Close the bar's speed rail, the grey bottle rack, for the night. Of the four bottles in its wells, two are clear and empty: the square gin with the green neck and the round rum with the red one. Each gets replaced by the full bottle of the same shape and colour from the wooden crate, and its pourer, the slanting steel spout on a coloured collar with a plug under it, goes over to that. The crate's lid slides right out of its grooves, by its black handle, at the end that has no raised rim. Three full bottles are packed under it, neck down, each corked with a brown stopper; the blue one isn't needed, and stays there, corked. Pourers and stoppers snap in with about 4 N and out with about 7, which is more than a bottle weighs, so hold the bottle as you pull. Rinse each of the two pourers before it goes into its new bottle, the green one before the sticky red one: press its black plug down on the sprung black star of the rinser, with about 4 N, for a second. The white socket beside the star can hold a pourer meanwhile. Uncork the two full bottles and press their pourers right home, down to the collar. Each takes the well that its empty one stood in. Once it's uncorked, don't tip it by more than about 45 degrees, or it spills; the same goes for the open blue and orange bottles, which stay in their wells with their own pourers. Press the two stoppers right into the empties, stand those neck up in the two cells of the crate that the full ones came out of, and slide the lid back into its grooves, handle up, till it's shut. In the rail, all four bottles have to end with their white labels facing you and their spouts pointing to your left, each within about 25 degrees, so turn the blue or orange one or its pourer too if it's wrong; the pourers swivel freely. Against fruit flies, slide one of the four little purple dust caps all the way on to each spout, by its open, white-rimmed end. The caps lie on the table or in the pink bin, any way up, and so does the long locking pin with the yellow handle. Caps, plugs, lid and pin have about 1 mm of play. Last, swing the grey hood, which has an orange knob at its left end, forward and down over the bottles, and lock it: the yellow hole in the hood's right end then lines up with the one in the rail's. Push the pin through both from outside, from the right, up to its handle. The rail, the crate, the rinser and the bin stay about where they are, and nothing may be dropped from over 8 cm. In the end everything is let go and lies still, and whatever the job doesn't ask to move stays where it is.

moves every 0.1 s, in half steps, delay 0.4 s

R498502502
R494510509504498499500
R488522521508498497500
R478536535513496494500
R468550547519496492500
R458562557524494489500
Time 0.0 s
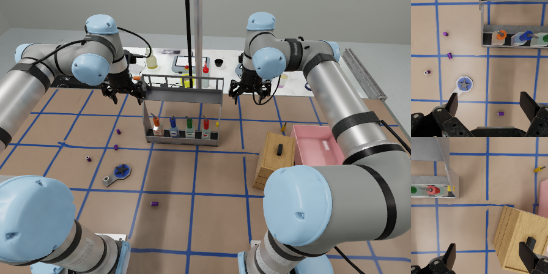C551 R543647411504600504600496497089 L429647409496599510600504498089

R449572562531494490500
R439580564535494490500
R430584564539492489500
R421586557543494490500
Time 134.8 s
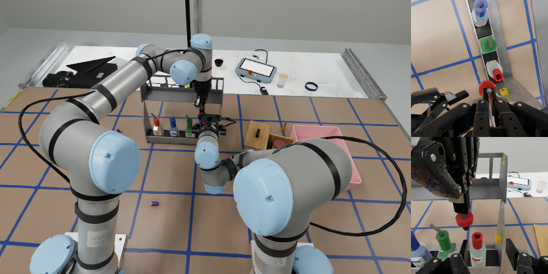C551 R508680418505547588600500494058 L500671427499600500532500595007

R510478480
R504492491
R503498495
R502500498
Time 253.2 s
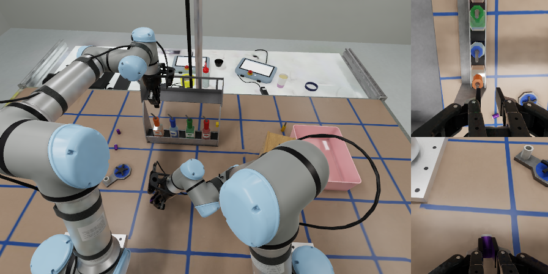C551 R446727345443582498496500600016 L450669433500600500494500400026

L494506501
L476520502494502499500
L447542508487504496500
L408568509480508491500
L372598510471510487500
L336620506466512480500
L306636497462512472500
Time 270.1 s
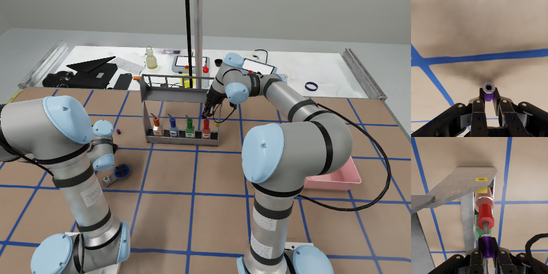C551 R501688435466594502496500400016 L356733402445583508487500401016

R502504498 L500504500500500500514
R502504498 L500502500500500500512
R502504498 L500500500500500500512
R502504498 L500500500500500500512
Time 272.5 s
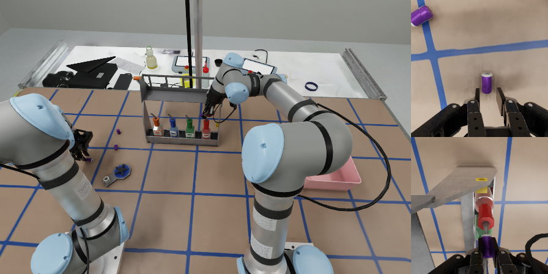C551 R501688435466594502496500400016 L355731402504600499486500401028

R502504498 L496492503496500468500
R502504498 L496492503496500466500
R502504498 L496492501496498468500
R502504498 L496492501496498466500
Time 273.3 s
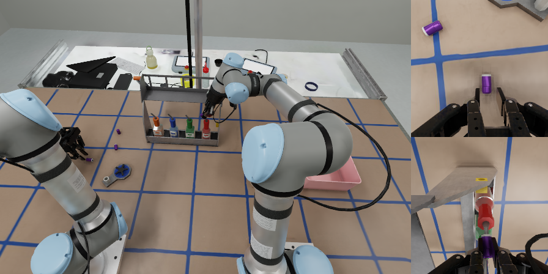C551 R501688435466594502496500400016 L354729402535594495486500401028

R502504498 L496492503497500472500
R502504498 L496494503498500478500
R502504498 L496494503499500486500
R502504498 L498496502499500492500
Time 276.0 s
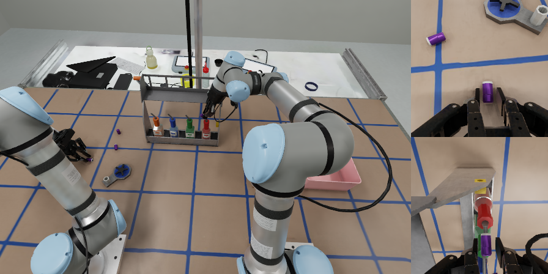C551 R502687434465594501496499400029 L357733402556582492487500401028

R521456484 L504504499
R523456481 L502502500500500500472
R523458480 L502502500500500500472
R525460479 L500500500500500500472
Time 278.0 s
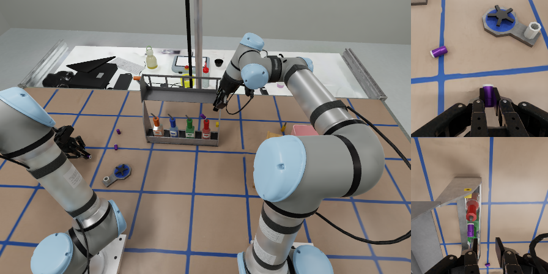C551 R513666426465594501496500400029 L360726401557582493487500401016

L504490497
L504490497
L504490497
L504490497
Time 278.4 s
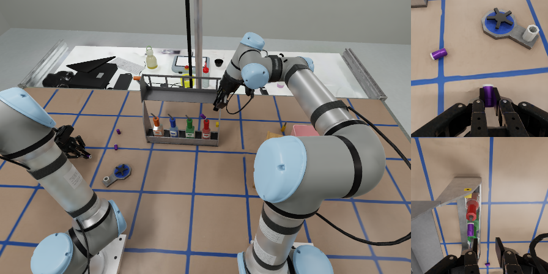C551 R513665426465594501496500400029 L361725400557582493487500401016

L504490497
L504490497
L506490497
L505490495
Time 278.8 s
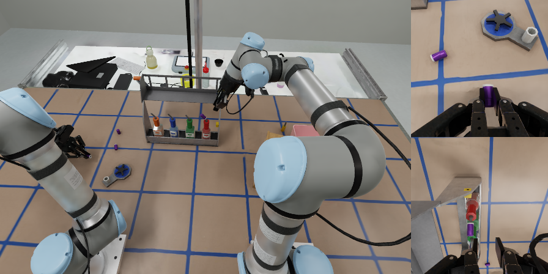C551 R513665426465594501496500400029 L361724400557582493487500401016

L505490495
L504492497
L502494498
L500496500
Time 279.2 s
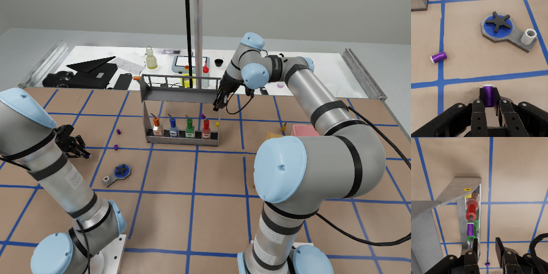C551 R513665426465594501496500400029 L362723400557582493487500401016

hold
hold
hold
R510508508497502496500
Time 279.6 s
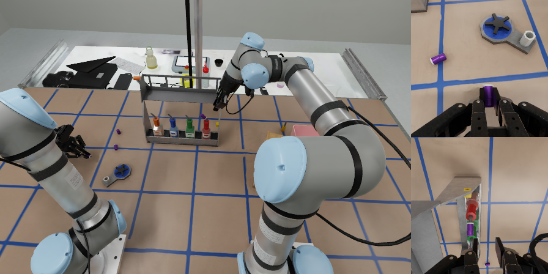C551 R513665426465594501496500400029 L362723399557582493487500401016

R535528526492508489500
R577560553483518475500
R627594580474530460500
R680630603467540443500
R654610585473534452500
R688628593469540443500
R721646595465544433500
R683618574471534444500
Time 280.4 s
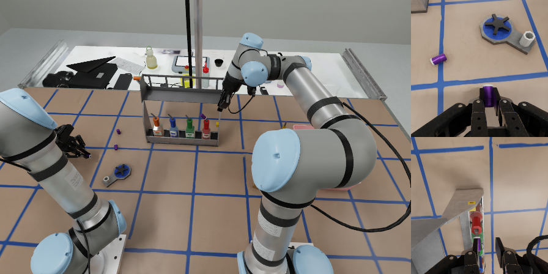C551 R519670430471596499491496400029 L362722399557582493487500401016

R718636578469538432500
R741644573468538425500
R698616557475530440500
R718624555475530431500
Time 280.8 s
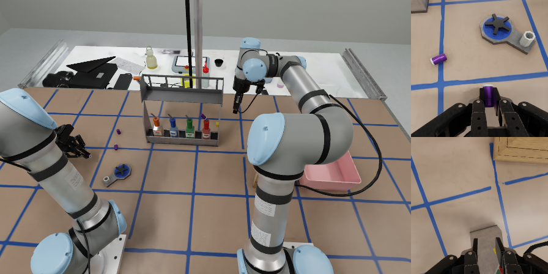C551 R540685441493599489473487405029 L362722399557582493487500401016

R725624550475528429500
R678596538481520442500
R683598533481518440500
R672592527484516444500
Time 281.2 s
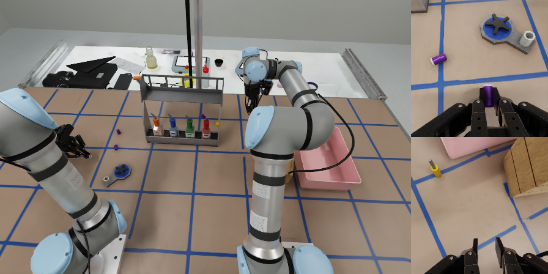C551 R569703451521594473453486413029 L362722399557582493487500401016

R657584524484512448500
R628566519488510459500
R588544512493506473500
R552526507495504483500
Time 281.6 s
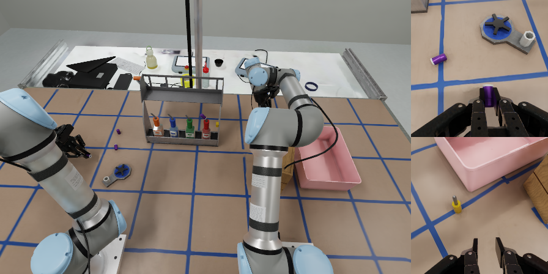C551 R592716457541583462441492419029 L362722399557582493487500401016

R529514503498502490500
R514506501
R508502501
R504500499
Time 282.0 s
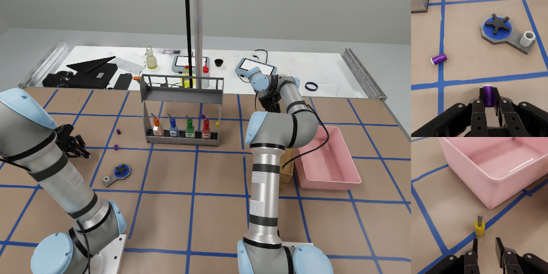C551 R608725459553573456437499422029 L362722399557582493487500401016

R504500499
hold
hold
hold
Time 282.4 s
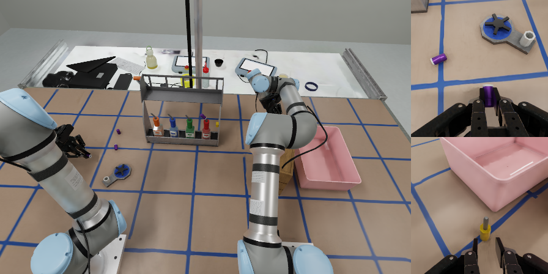C551 R610726459555571455437500423029 L362722399557582493487500401016

hold
hold
L509498502496500503490
L530492509490504510490
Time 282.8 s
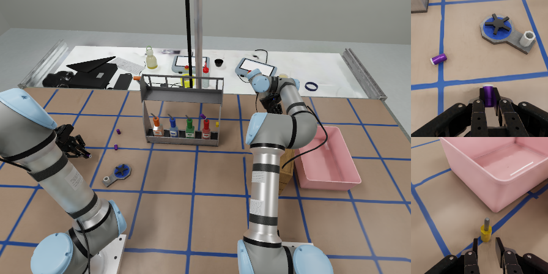C551 R611726459555570455437501423029 L362722399557582493487500401016

L561482519480508522490
L593466532472512536490
L624452542469512551490
L647438548469512563490
L660428550476510568490
L661422547484508568490
L648424540491506563490
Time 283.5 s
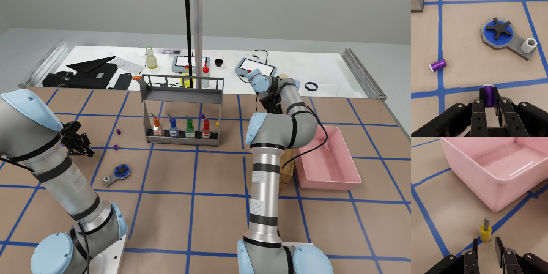C551 R611727459555570455437500423029 L368721401550585485484492402016

L617438529497504549490
L579456518500502533490
L547472512502502520490
L523484506502502510490
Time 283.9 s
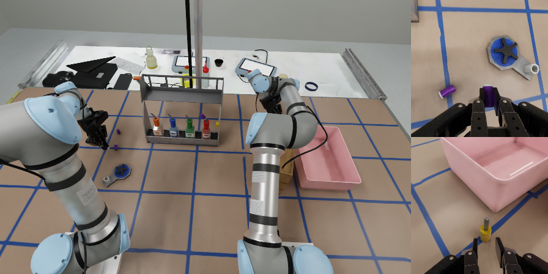C551 R611727459555570455437500423029 L384715406529592473484477404016

L511490504
L505492503
L500494502
L500496502
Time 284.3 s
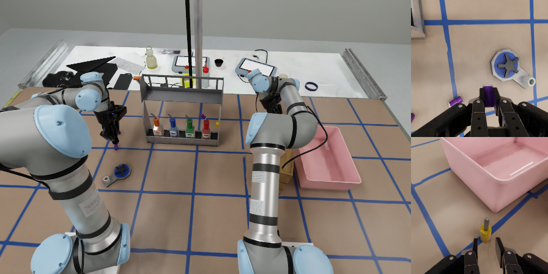C551 R611726459555570455437500423029 L397708409511595471487473405016

hold
hold
hold
hold
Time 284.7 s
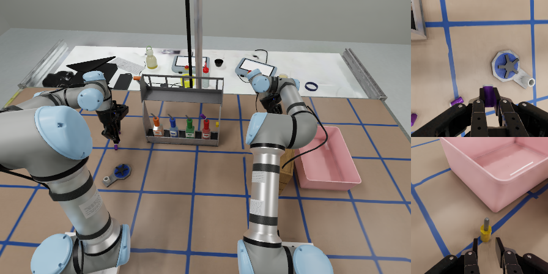C551 R611726459555570455437500423029 L399707410508595472487473405016

L507496507501500504490
L533480524503500514490
L573458552505500528490
L622432579512500541490
L675408598520498551490
L721384605531498557490
L686406581527498546490
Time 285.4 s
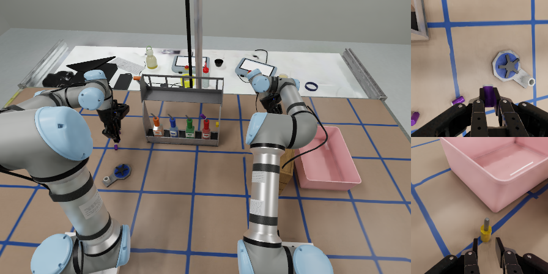C551 R611726459555570455437500423029 L399706411507596472487473405016

L706398570534498542490
L713396554538496538490
L711398540539496533490
L680414528535498526490
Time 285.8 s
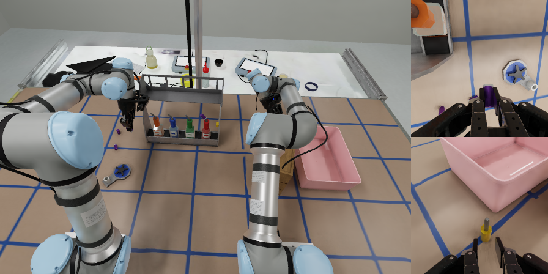C551 R611726459555570455437500423029 L415697420490597477492477403016

L627440515525498516490
L578466506516500509490
L541484503507500505490
L520496500
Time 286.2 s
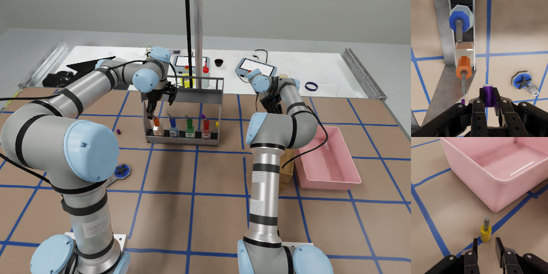C551 R611726459555570455437500423029 L443683430471596493496492400016

L508500501
L504504501
L502504500
hold
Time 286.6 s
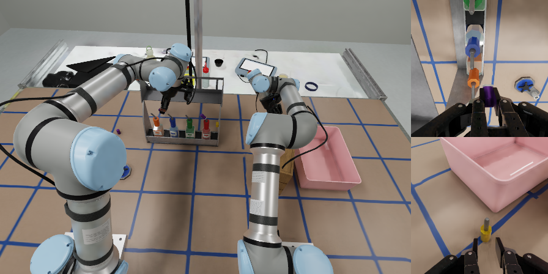C551 R611726459555570455437500423029 L455677431466594501497500400016

hold
hold
hold
hold
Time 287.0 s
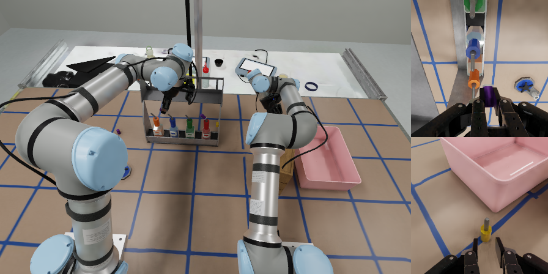C551 R611726459555570455437500423029 L456677431466594501497500400016

R503506495500494500500 L499506508
R508514490500488500500 L499514518
R514520485500486500500 L501520526
R519522482500486500500 L502524532
R516518485500490500500 L503518526
R518518487500494500500 L505520526
R520518486 L505520526
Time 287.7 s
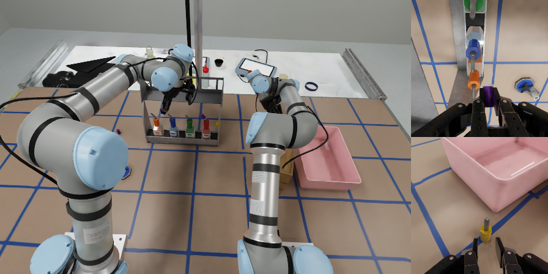C551 R611727459556570456438500422029 L455678432466594501497500400016

R518516488 L506518521
R515514491 L509518517
R513510492 L514516512
R509506494 L514512508
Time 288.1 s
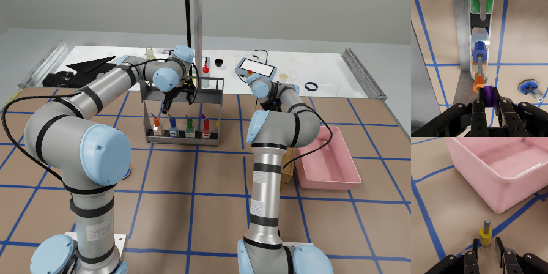C551 R612729457558571459442500419029 L456680434466594501497500400016

R507504495 L515514503
R508502497 L514514501
R506502497 L511512502
R506500499 L510514500
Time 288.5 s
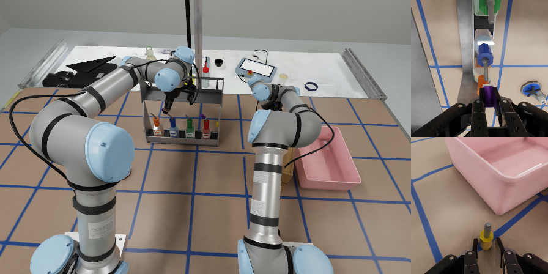C551 R614732456558571459442500418029 L457683437466594501497500400016

R504500499 L508516501
R504500499 L506516501
R504500499 L506516499
L506514499
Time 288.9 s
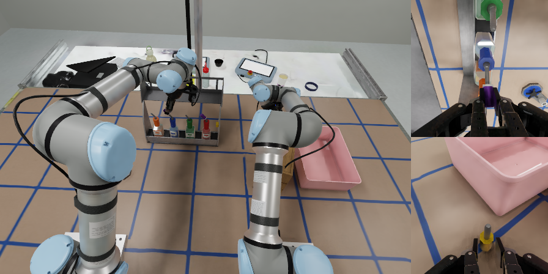C551 R615732455558571459442500418029 L458684437466594501497500400016

L508514499
L508512499
L508512499
L508510499
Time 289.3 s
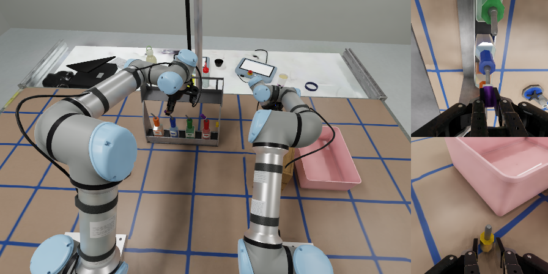C551 R615732455558571459442500418029 L459686437466594501497500400016

L506510499
L506508499
R500500500500500500471 L504506499
R500500498500500500471 L504504499
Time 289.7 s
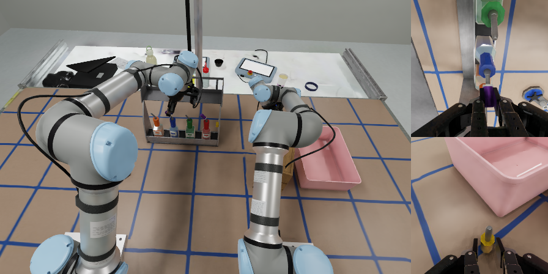C551 R615732455558570459442500418029 L459687437466594501497500400016

R500500498500500500471
hold
R500498500500500500483
R500496500500500500483
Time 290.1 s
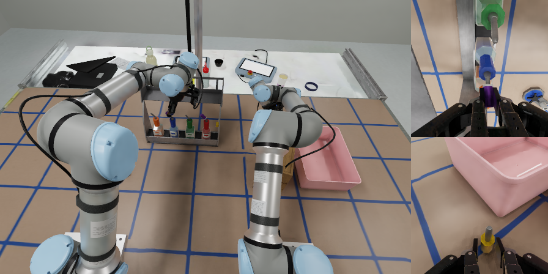C551 R615732455558570459442500418029 L460688437466594501497500400016

R500494500500500500482
R500492500
R500492500
R500492500
R500492502
R500490502
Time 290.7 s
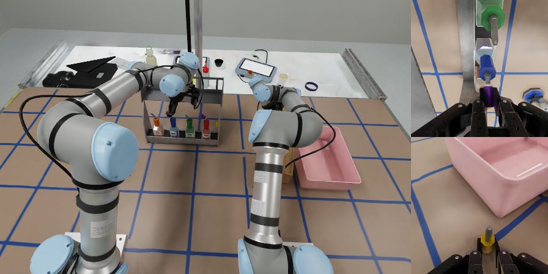C551 R615732455558571459442500418018 L460688437466594501497500400016

R500492502
R500494502
R500496502
hold
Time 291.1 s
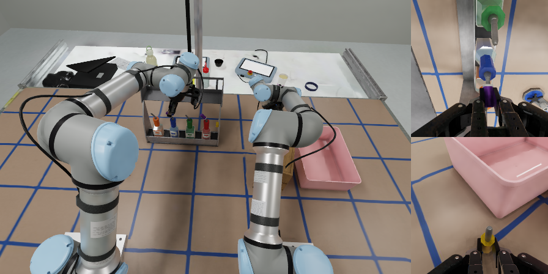C551 R615731455558570459442500418018 L460688437466594501497500400016

hold
R496498503502496510490 L500500500500500502514
R494500503503492518490 L500500500500500502512
R491502506505486529490 L500500500500500502512
R487504506507482539490 L498500500500500500512
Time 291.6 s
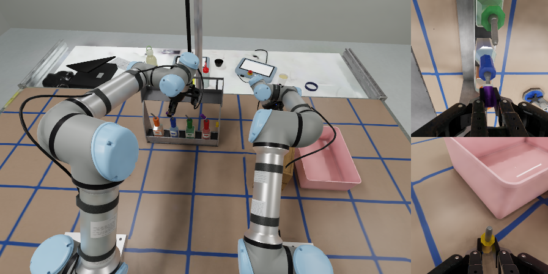C551 R615731455558570459442500418018 L460688437466594501497500400016

R485504509509478547490 L500488500500500500511
R484504511510476553490 L502474502
R484504511511476557490 L504464501
R482504513511474559490 L506454501
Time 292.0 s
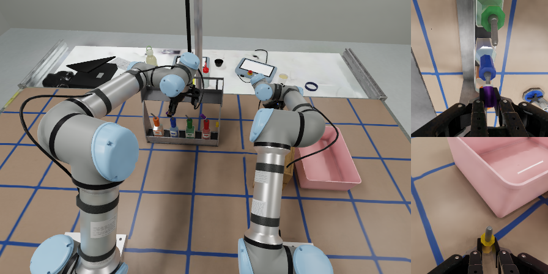C551 R615730456554575462445498417018 L461689437465594501497500400023

R482504513511474559490 L508448501
R482504513511474559490 L508446501
R480504514511474559490 L506456501
R480504512511474559490 L504468501
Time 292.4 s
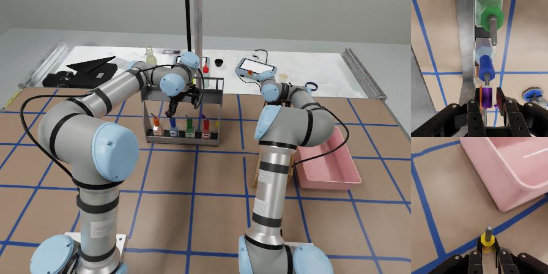C551 R613731457541586469454490412018 L461687437465594501497500400028

R480502512511474559490 L502478502
R480502512511474559490 L500484502
R480502512511474559490 L500490500
R482502512511474559490 L500494500
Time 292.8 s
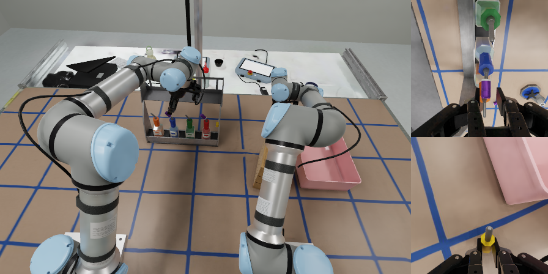C551 R611731458523594475465485408018 L462683437465594501497500400028

R482500512511474559490
R482500512511476561490
R482504512511476561490
R479506510511476561490
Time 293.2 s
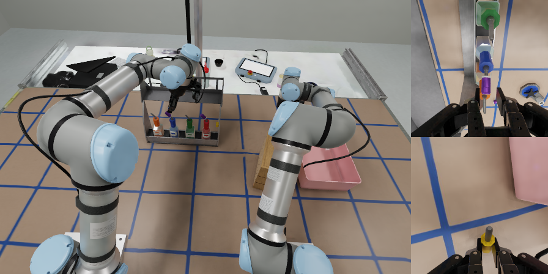C551 R609731460499598481481482403018 L462680437465594501497500400028

R480506512511476559490
R482504512511474559490
R481504510511474559490
R481504510511474559490
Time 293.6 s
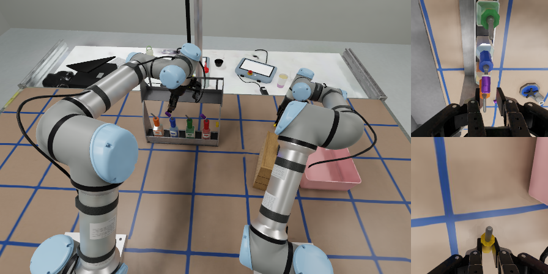C551 R606731461476596485496483401018 L462680437465594502497500400028

R481504510511476557490
R483504509510478555490
R485514507507482548490
R489524506505486538490
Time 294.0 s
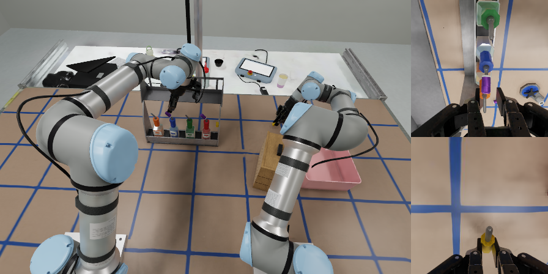C551 R604730463455588485511489401018 L462680437465594502497501400028

R492526503503490526490
R494526503503494516490
R496522501502496510490
R498518500
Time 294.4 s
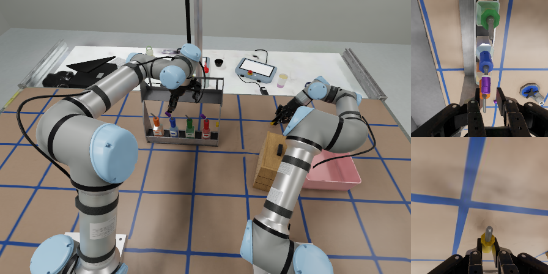C551 R602730464438577484522497402018 L462680437465594502497500400028

R500516498
R500514498
R500512498498500500514
R500510498498500500511
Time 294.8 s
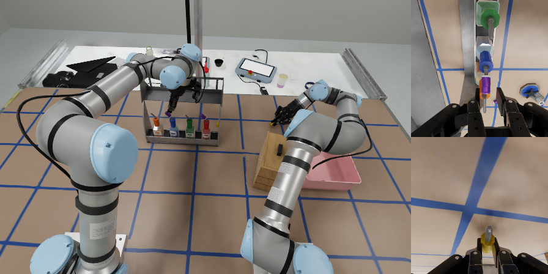C551 R601732464432572482525500403018 L462680437465594502497500400028

R500508498498500500511
R500506498498500500511
R498498498501500494507
R498488498504500487500
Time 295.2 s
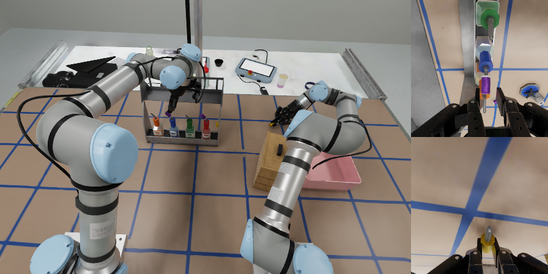C551 R601733464432571482526501403018 L462680437465594501497500400028

R498486500505500485500
R494480501509500472500
R494482501511500461500
R494484501513500451500
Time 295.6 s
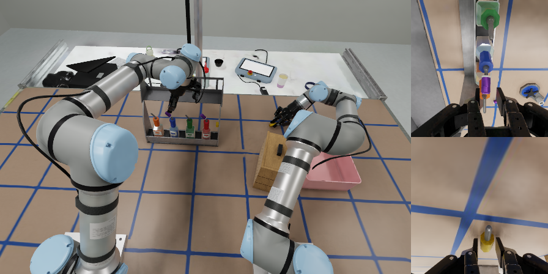C551 R601734464432571482526500403029 L462680437465594501497500400028

R494486499516500442500
R494486499517500438500
R494484499519500436500
R494484499521500435500
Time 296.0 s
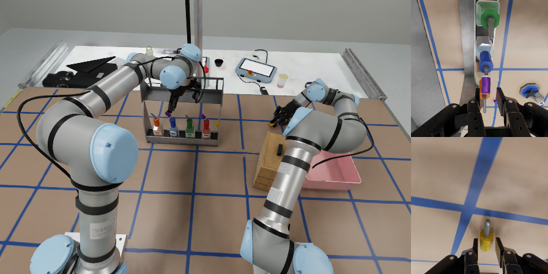C551 R601734464438577483526500403028 L462680437465594501497500400028

R494482501521500435500
R492482501520500433500
R492482501519500436500
R494484501515502450500
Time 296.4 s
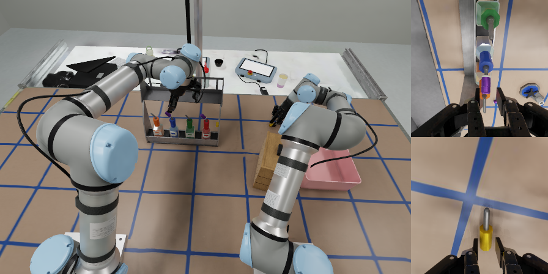C551 R600733464461592489526499403028 L462680437465594501497500400028

R494484499514502453500
R496484499514500455500
R496486499513500459500
R496484501513500459500
